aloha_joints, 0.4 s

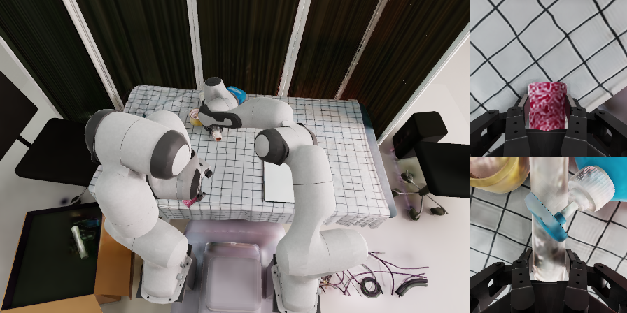R joints 13 61 28 -69 -29 123 -24, 644 144 34, 0 0 -100, 39 -92 0, 40. L joints -23 5 6 -173 -20 178 -5, 284 193 21, 0 0 -100, -60 -80 0, 43. Camera -200 -8 1108, 54 3 -84, 9 -100 2
[-0.396, 0.087, 0.100, -3.018, -0.348, 3.099, -0.094, 0.50, 0.232, 1.066, 0.482, -1.202, -0.504, 2.149, -0.410, 0.47]

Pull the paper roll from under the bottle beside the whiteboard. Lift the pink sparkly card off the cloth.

[-0.516, 0.001, 0.343, -2.996, -0.064, 2.996, -0.235, 0.04, 0.225, 0.964, 0.484, -1.397, -0.505, 2.234, -0.206, 0.00]
